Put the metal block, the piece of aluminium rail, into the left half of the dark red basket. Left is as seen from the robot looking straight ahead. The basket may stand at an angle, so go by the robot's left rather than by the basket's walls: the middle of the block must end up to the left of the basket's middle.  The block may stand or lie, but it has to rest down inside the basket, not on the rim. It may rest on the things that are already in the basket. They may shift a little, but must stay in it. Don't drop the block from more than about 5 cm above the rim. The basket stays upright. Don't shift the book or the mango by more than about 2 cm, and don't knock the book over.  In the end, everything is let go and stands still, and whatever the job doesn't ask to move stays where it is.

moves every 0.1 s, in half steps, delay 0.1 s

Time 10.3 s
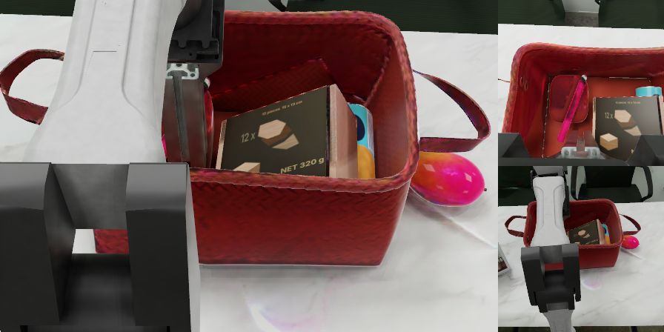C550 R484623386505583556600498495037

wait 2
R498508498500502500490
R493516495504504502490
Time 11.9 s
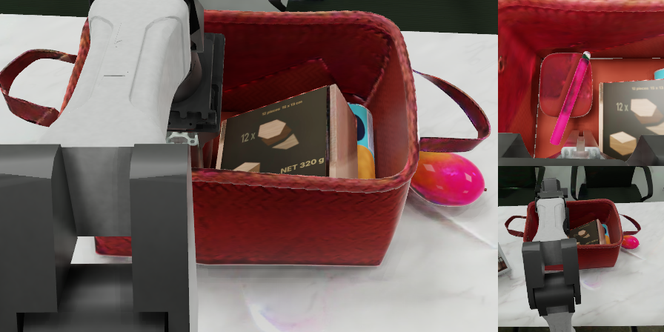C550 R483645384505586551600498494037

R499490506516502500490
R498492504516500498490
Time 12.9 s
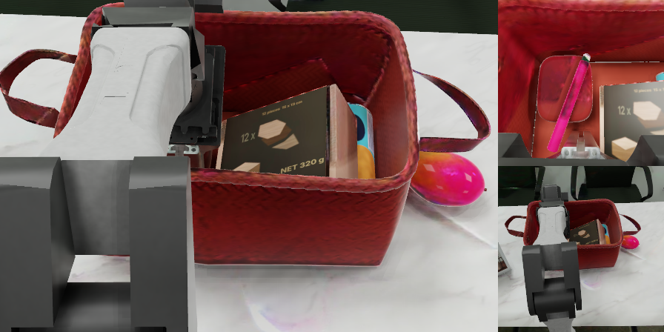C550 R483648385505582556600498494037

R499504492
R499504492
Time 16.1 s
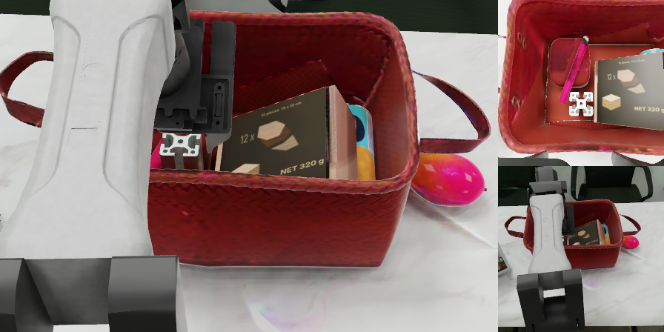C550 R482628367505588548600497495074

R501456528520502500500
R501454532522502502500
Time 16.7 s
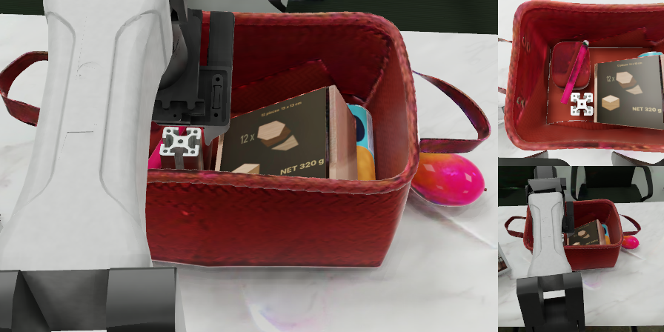C550 R482624368505586551600497495074

R502488516510502501500
R501494510
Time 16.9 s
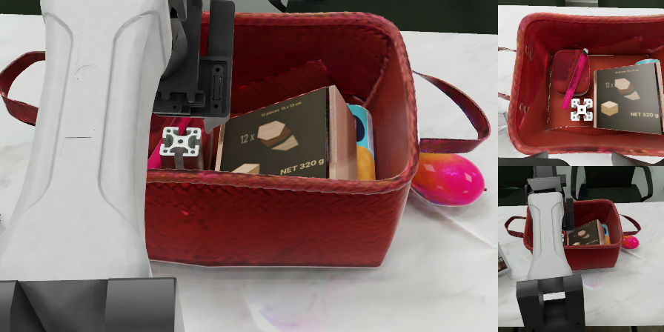C550 R482623369505584554600498494074

R503500506
hold
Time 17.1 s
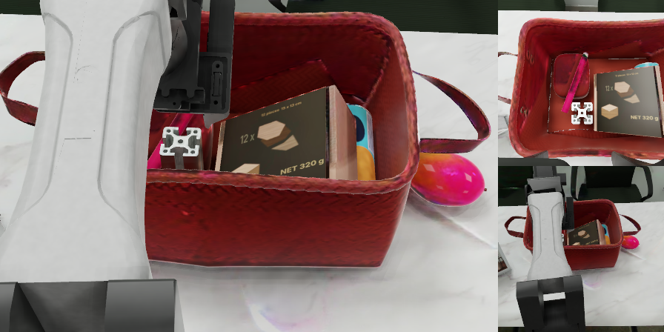C550 R482622370505583556600498494074

hold
hold
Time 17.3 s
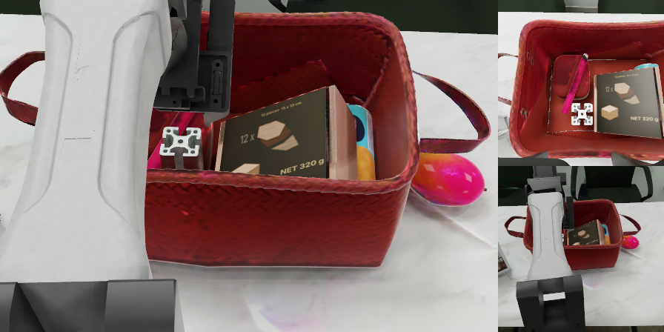C550 R482622370505583556600498494074

hold
hold
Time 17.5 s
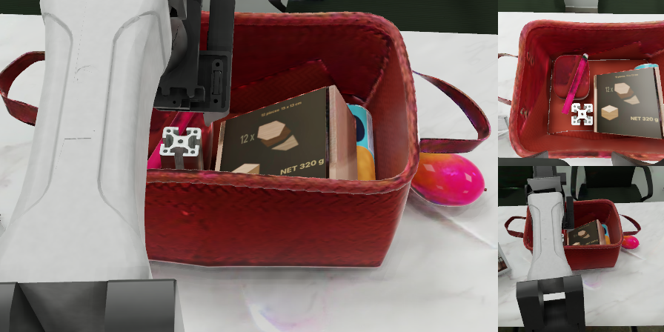C550 R482622371505583556600498494074

hold
hold
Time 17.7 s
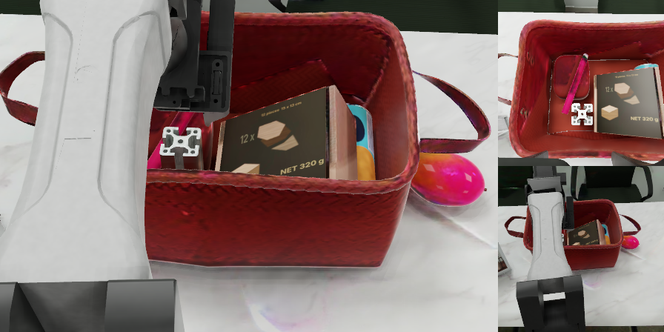C550 R482622371505583556600498494074

hold
hold
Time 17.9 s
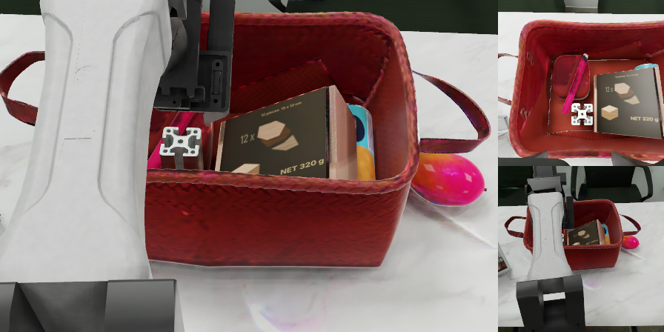C550 R482622371505583556600498494074

hold
hold
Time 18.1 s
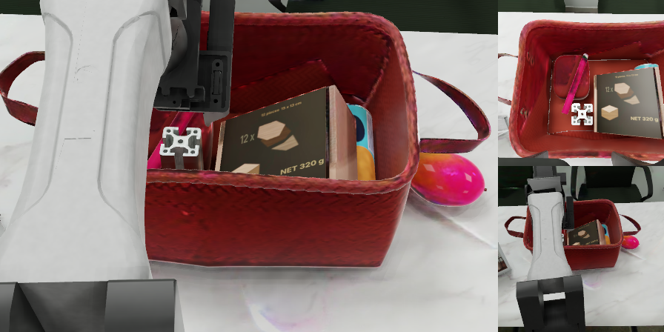C550 R482622371505583556600498494074

hold
hold
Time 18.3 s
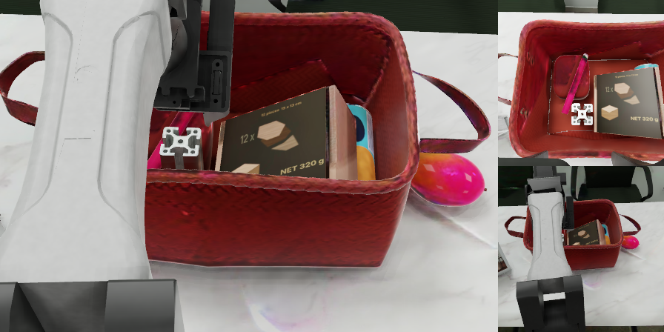C550 R482622371505583556600498494074

hold
hold
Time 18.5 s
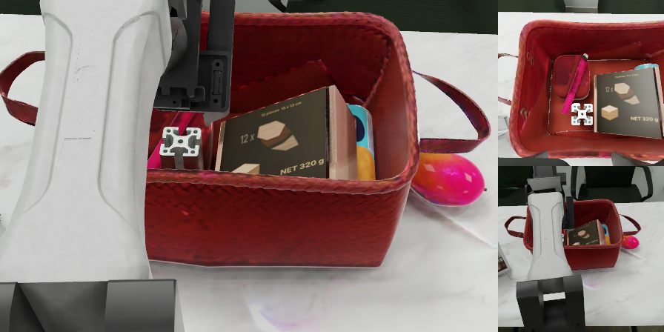C550 R482622371505583556600498494074

done
